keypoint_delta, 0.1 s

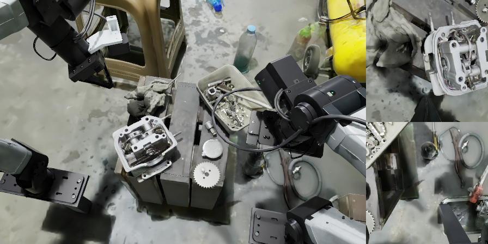R 197 567 241, 8 97 23, 97 -3 -22, 94. L -172 535 366, 44 89 -13, 31 -29 -91, 0. Camera 720, -1 89 45, 100 1 0

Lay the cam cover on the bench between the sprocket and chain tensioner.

R510496498489496504499502508 L500500500500499501500499501
